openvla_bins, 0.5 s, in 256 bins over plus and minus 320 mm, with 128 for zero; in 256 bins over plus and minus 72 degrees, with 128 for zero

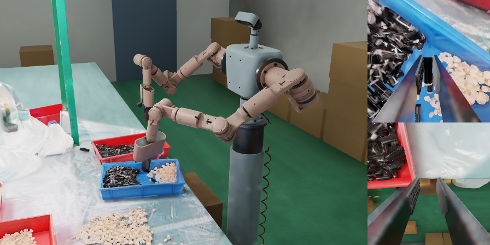R -210 -28 2212, -3 93 36, -34 -34 88, 28. L -178 211 1787, -19 76 63, 77 -28 57, 14. Camera 865, 0 -94 -34

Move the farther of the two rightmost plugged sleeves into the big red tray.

128 124 125 128 128 128 84 130 122 124 127 99 108 26
